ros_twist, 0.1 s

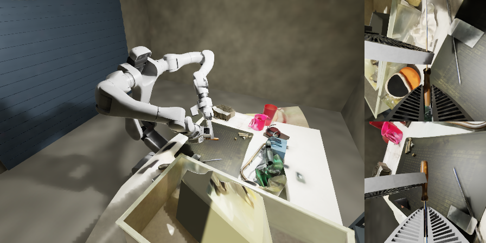R 294 -29 186, -3 68 -73, 37 -67 -64, 3. L 344 11 193, 51 -43 -74, -36 67 -64, 12. Base. Camera 657 -819 900, -44 70 -56, 84 53 0

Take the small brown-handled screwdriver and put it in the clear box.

right_twist: {linear: {x: 0.002, y: -0.002, z: 0.003}, angular: {x: 0.00, y: 0.00, z: 0.00}}
right_gripper: {position: 0.000}
left_twist: {linear: {x: 0.000, y: 0.000, z: 0.000}, angular: {x: 0.00, y: 0.00, z: 0.00}}
left_gripper: {position: 0.000}
cmd_vel: {linear: {x: 0.000, y: 0.000}, angular: {z: 0.00}}
